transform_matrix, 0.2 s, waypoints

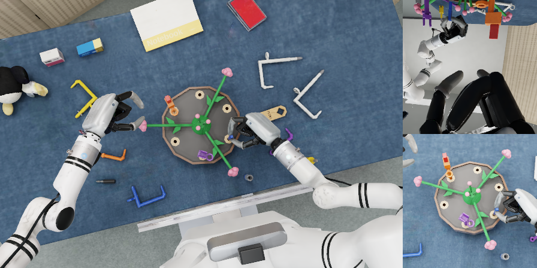R 283 -63 119, -9 96 -25, 100 9 -2, 9, tips -19 104 110, -36 114 135, -30 83 79, -44 83 63, -60 81 54. L 388 157 252, -13 -97 -21, 99 -12 -6, 22, tips 17 99 119, 42 119 139, 32 81 77, 43 81 61, 56 86 48. Camera 225 42 1008, 10 -2 -99, -24 -97 0
right matrix: -0.009 0.996 -0.094 0.283 0.249 0.093 0.964 -0.063 0.968 -0.015 -0.249 0.119; gripper: 0.009; thumb: -0.019 0.104 0.110; index: -0.036 0.114 0.135; middle: -0.030 0.083 0.079; ring: -0.044 0.083 0.063; little: -0.060 0.081 0.054
left matrix: -0.037 0.990 -0.133 0.388 0.220 -0.122 -0.968 0.157 -0.975 -0.065 -0.214 0.252; gripper: 0.022; thumb: 0.017 0.099 0.119; index: 0.042 0.119 0.139; middle: 0.032 0.081 0.077; ring: 0.043 0.081 0.061; little: 0.056 0.086 0.048

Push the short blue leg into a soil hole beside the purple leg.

right matrix: -0.010 0.995 -0.095 0.282 0.248 0.095 0.964 -0.063 0.969 -0.014 -0.248 0.116; gripper: 0.000
left matrix: -0.037 0.990 -0.132 0.388 0.220 -0.121 -0.968 0.157 -0.975 -0.065 -0.214 0.252; gripper: 0.027
